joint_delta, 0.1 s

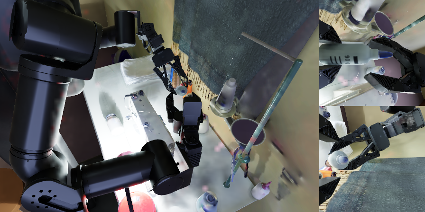R joints 27 -22 -16 -113 -20 -1 71, 321 -177 350, 40 90 -16, 91 -41 -3, 66. L joints -10 17 -42 -124 -36 34 -63, 346 -120 317, 19 -75 -64, -93 7 -36, 40. Camera 25 -638 910, 27 60 -75, 91 -41 0

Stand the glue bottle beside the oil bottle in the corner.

R493503512497508504492501 L500500500500500500500460
